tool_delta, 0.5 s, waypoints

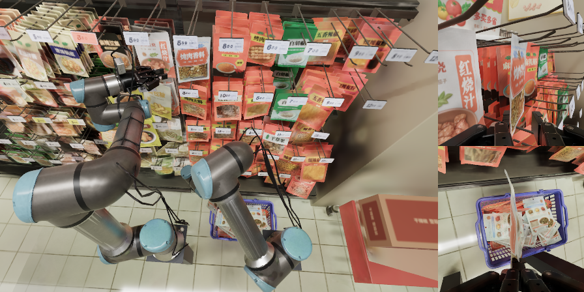R -28 1285 433, 37 92 -11, 89 -38 -23, 2. L -214 582 703, 85 15 51, 52 0 -86, 31. Camera 1941, 2 85 53, 100 -2 0

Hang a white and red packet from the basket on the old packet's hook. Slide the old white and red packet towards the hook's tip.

R500500500500500500499 L502488565500500500499
